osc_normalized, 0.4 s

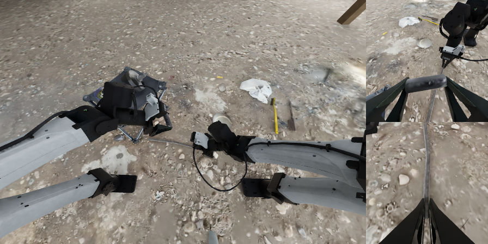R 173 -37 22, 8 68 -73, 98 -18 -6, 11. L 242 93 182, 19 -79 -58, -97 -25 1, 68. Camera 51 13 568, 43 3 -90, 2 -100 -2

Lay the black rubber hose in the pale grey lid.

[-0.394, -0.160, -0.104, 0.062, -0.037, 0.008, 1.00, 0.213, -0.556, -0.204, 0.055, -0.021, 0.083, 0.44]
